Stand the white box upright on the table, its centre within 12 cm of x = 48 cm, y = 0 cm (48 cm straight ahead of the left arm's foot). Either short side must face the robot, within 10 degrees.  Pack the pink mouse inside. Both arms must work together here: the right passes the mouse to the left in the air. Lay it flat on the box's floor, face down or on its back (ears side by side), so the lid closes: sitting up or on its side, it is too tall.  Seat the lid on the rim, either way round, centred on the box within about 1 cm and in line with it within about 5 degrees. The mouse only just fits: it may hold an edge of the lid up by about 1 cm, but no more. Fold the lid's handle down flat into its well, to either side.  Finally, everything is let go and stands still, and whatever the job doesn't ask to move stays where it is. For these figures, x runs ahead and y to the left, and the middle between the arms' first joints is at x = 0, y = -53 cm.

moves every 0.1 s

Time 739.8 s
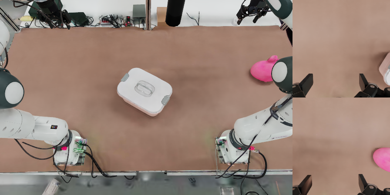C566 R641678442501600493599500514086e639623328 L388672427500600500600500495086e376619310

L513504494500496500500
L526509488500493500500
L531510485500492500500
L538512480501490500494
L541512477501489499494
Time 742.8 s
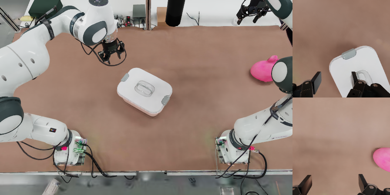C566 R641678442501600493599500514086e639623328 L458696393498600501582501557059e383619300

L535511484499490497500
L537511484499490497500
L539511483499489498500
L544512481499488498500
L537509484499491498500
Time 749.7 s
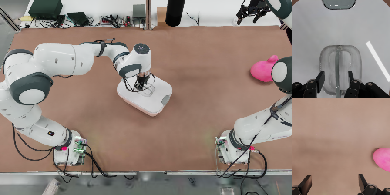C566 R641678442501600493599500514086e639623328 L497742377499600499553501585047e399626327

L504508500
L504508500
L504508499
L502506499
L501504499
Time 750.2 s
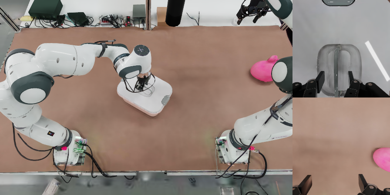C566 R641678442501600493599500514086e639623328 L498744377501600500553500585047e399627328

hold
hold
L500498500
L500498500
L500498500
L500498500
L500498500
L500498500
L500498500
L500498500
L500498500
L500498500
L500498500
L500498500
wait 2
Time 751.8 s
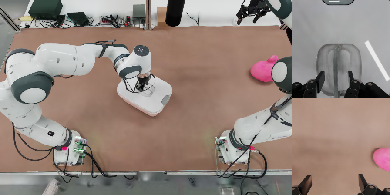C566 R641678442501600493599500514086e639623328 L498744377501600500553499585047e399627328

hold
hold
hold
L499500500499499501460
L499500500499499501460
L499500500499499501460
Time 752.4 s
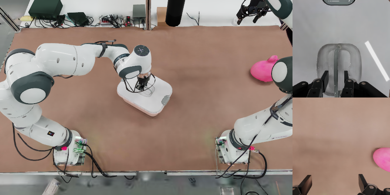C566 R641678442501600493599500514086e639623328 L498744377501600500552500585023e399627328

L499500500500500501469
L500500500500500500484
L500500500500500500492
L500500500500500500492
L500500500500500500492
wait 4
L499483502500501500492
L497465505500503500493
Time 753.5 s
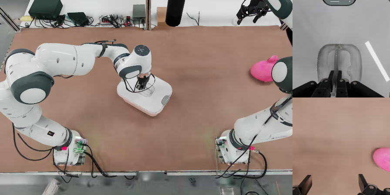C566 R641678442501600493599500514086e639623328 L497743377500600500552500586008e399627328

L489459515500507500492
L482458524500511499492
L476465529499513498492
L472478531497513497492
L471489532496513497492
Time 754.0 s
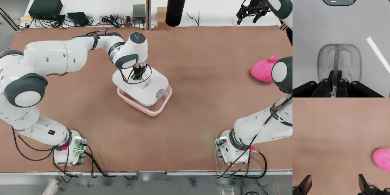C566 R641678442501600493599500514086e639623328 L490731388498600503561499579008e395625325

L471495533496513497492
L481498523496510497492
L482497522496510497492
L482497523496511497492
L479496528496513496492
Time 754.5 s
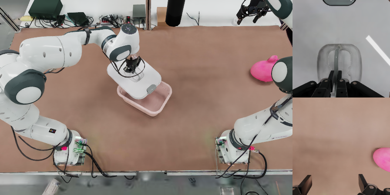C566 R641678442501600493599500514086e639623328 L479731399497600503570500571008e393624326

L484497523497510496493
L483497526497510496493
L483498527496511496492
L481498532496513496493
L486499525496511496492
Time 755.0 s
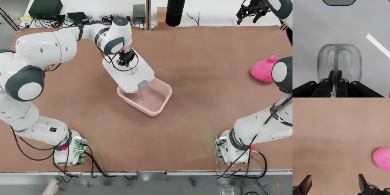C566 R641678442501600493599500514086e639623328 L469730411497600503578501562008e391625328

L486500528496511496492
L485502530496512496492
L482502534497513496493
L487502528497510496493
L485502530497511496493
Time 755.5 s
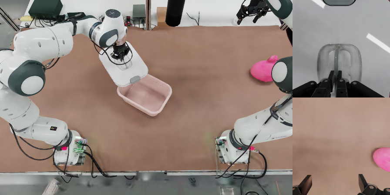C566 R641678442501600493599500514086e639623328 L461730421498600502585501553008e389626332

L484501532497512497493
L480501537498513497492
L485501531498511497493
L483502533498511497493
L482502535498512498493
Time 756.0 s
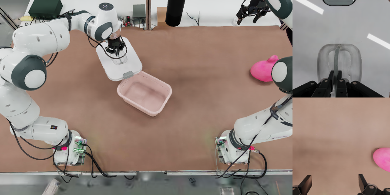C566 R641678442501600493599500514086e639623328 L453730432499600500590501544008e388628337

L478502539499514498493
L483502533499512498492
L482502535499512498493
L480503537499513499493
L477502541500514499493
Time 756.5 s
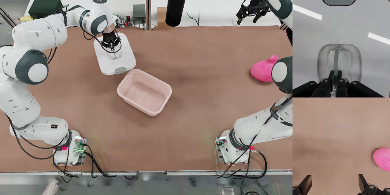C566 R641678442501600493599500514086e639623328 L444730443499600500595501533008e386631343

L483502535500511499493
L481503536499512498493
L480504537499513498493
L476504542499515498493
L482504535500512498493
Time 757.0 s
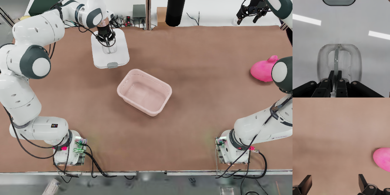C566 R641678442501600493599500514086e639623328 L435730454499600500598501521008e384635350

L483514533500511498493
L486525531500512499493
L485532531500513499493
L491541525500511498493
L496548520500509498493
